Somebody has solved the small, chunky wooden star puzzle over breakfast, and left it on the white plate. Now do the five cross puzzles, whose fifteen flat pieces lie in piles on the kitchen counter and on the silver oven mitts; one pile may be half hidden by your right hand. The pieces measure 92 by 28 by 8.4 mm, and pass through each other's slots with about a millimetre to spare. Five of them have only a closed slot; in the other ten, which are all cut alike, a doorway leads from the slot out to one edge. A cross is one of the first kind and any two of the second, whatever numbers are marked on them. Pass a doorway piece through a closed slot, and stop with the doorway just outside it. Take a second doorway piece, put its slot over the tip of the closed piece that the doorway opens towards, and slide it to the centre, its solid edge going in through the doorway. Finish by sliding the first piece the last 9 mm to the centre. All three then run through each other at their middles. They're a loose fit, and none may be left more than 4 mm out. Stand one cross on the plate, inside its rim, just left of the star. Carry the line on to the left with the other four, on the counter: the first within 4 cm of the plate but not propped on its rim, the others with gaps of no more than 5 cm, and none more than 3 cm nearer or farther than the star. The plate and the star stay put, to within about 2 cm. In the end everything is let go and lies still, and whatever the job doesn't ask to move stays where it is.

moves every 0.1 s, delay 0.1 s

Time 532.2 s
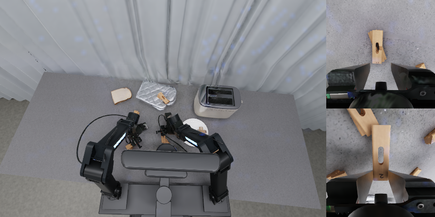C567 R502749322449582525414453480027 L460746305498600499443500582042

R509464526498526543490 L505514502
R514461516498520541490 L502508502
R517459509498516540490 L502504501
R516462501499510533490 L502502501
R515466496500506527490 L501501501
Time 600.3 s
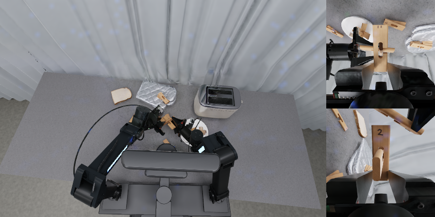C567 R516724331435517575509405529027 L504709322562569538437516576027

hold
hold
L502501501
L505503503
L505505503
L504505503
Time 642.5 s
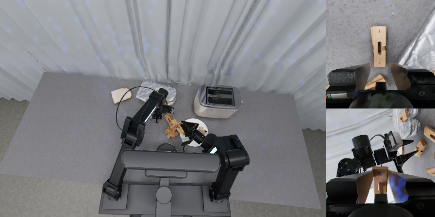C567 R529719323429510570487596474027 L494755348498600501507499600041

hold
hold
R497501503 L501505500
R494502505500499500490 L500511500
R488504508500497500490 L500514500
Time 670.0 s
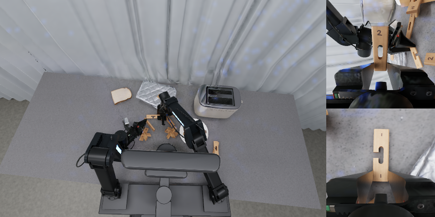C567 R494763348462592497497502600027 L480725328562522575483598486027

R521463496496501501490 L518502502500504500490
R541465489492502503490 L533505502500507501490
R556471481489502505490 L543507501499509501490
R557465477493499511490 L544508499498509501490
R551455478500495516490 L540509497498508501490
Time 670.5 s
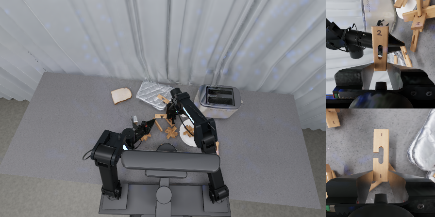C567 R513750343459591489501512599027 L494725328571520567482598490027

R544459475504496518490 L528508497498505500490
R543470470504498518490 L518507498499503500490
R527483467501500514490 L507505500
R511487467501501510490 L501503502
R493488476501500507490 L499502502
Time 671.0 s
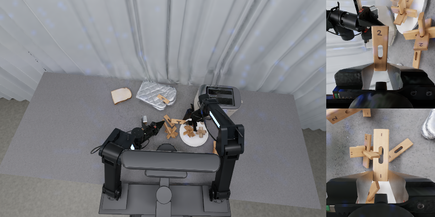C567 R534738328441580490499512599027 L505727326577521561481598490026

R485488486501500505490 L499502501
R488491495502500504490 L499502501
R493492499501500503490 L499502501
R497493501 L499502501
R497493500
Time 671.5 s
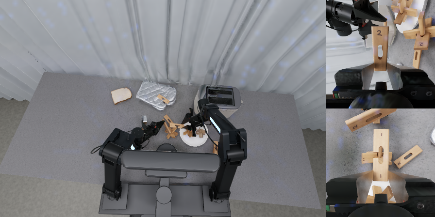C567 R531736322438578490498511599027 L505727326576521561481598490026

R497494500
R497494500
R498494500
R498496500
R499498500
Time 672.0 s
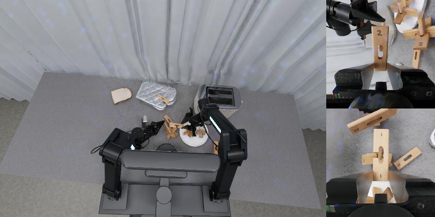C567 R531735322437577490498511599027 L505727326576521561481598490027

hold
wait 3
R496499499
R492497497502501500490
R492498497
R494499498
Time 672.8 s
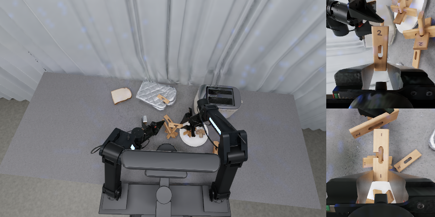C567 R529733322437577492498510600027 L505727326576521561481598490027

R497502499
R498502498
R498504498
R498505498
R498506499
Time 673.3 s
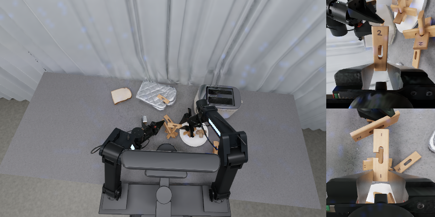C567 R528733321436577493500509600027 L505727326576521561481598490027

R498506499
R499503499499499498490
R499500498499499496490
R501497498499499494490
R503496499500500493490
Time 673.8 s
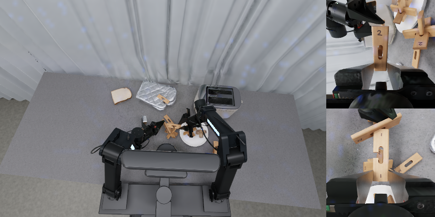C567 R526733321438578492498509600027 L505728326576521561481598490027

R503495499500500494490
R503495500500500496490
R503498497
R503502495
R503502496501497500490
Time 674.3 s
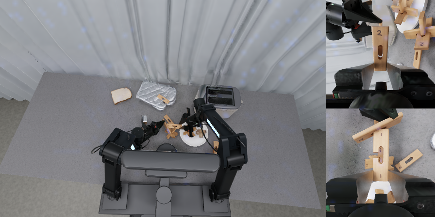C567 R527731320443582491499510600027 L505727326577520561481598491027

R503502499502494500490
R502502502502489500490
R500502504502486501490 L498501501
R499502505502485501490 L498501501
R498502505502485502490
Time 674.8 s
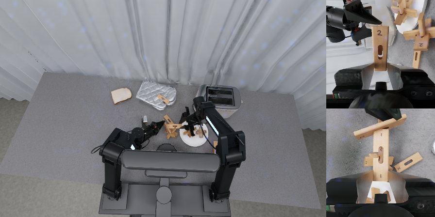C567 R528732322445582487486506599027 L506727326577521561481598490027

R498502503502487502490
R497502501501489501490
R497501500500491501490
R497500499500492501490
R495501499500492501490
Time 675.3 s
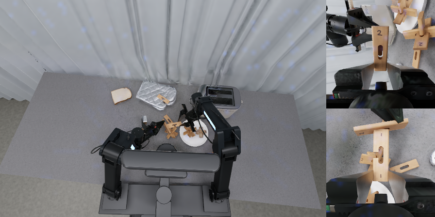C567 R527732325446582481470502595027 L505727326576521561481598490027

R494501500500492501490
R493501500499492502490
R492501500499493502490
R493500499499494502490
R492500499500494502490 L502500499
